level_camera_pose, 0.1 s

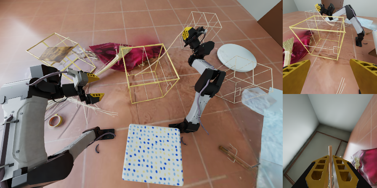R 309 335 597, -66 -41 63, -14 89 44, 5. L -204 371 184, 83 41 38, 43 -2 -90, 94. Camera 675, 3 93 36, 100 -3 0
R577584399434459563486589544005 L449593296583541538543498410094

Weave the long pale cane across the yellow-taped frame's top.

R575584399432461561487590542000 L449593296582541539543498410094
